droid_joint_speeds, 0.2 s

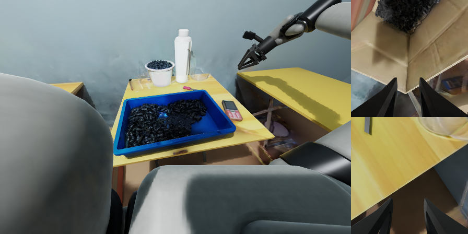R joints 34 146 61 -74 80 25 -80, 608 -276 628, 22 52 -82, 92 -40 0, 37. L joints -65 100 -87 -89 -47 -33 -24, 267 560 366, 15 19 -97, -80 59 -1, 26. Torso joints 80. Base. Camera 63 60 806, 70 0 -71, 0 -100 0

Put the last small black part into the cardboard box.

[0.00, 0.00, 0.00, 0.00, 0.00, 0.00, 0.00, 0.58, -0.01, 0.01, -0.01, 0.00, 0.00, 0.00, 0.00, 0.71, 0.000, 0.000, 0.000, 0.00]
